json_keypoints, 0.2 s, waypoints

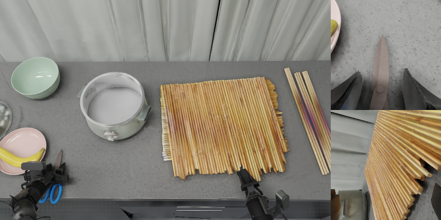R 251 -247 97, 94 16 -29, -23 -29 -93, 94. L 326 417 16, 76 -7 -65, -8 -100 2, 46. Camera 1 -8 1011, 49 2 -87, 0 -100 -3
{"right": {"points": [137.5, -267.0, 131.2, 264.0, -230.5, 149.9, 237.6, -264.1, 43.7]}, "left": {"points": [235.7, 425.3, 93.6, 324.0, 383.8, 16.3, 329.0, 450.0, 14.9]}}

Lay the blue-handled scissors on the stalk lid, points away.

{"right": {"points": [137.5, -266.3, 131.7, 264.0, -229.6, 150.9, 237.6, -263.5, 44.0]}, "left": {"points": [237.2, 425.8, 84.1, 324.5, 383.9, 5.9, 330.4, 449.1, 5.1]}}
